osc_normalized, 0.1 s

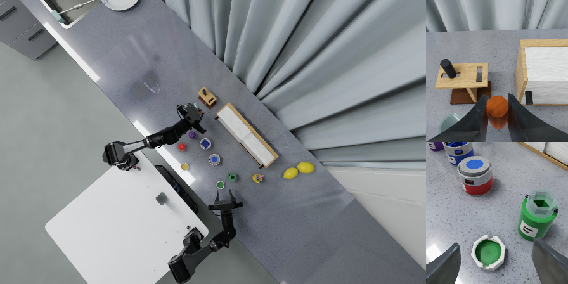R 305 -200 95, 50 67 -55, 80 -60 1, 56. L 478 169 201, 79 5 -61, 6 -100 -1, 15. Camera 358 -55 1299, 6 7 -100, 75 -66 0

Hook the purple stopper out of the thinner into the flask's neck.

[0.000, 0.000, 0.000, 0.000, 0.000, 0.000, -0.08, 0.020, 0.003, -0.002, 0.001, -0.002, 0.005, 1.00]
